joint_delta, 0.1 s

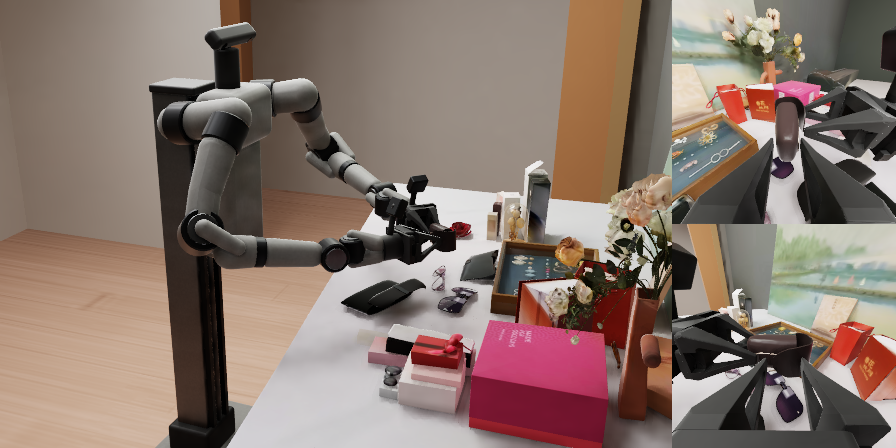R joints -9 43 -37 -112 27 -9 -10, 543 -7 174, 66 76 -1, 75 -65 9, 41. L joints -3 51 -31 -121 33 -3 -7, 532 49 170, 71 -70 -8, -70 -71 -1, 32. Torso joints 598. Base. Camera 971 -1629 818, -36 87 -34, 93 38 0

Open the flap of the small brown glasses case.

R496500508507503500491499 L501499500500500497495494
